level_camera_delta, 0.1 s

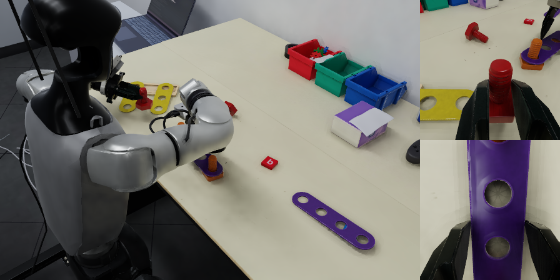R -33 678 804, -10 96 24, 85 -4 52, 49. L -194 627 979, 96 24 -16, -16 -1 -99, 20. Camera 708, 0 63 78, 100 0 0

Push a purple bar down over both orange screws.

R497502498499499501523 L503500499500501500480
